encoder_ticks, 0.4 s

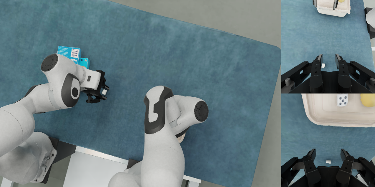R joints -5 -11 1 -165 49 141 0, 325 -203 108, 0 47 -88, -100 1 0, 62. L joints -13 -11 -17 -159 -57 142 61, 312 5 143, -11 -48 -87, -99 -3 14, 32. Camera 253 -175 1400, 8 3 -100, 26 -97 -1
1996,1923,2060,172,2604,3655,2044,62,1900,1923,1858,243,1394,3667,2738,32

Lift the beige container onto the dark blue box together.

1908,1907,1974,165,2504,3587,1966,62,1859,2009,1817,303,1344,3695,2706,23
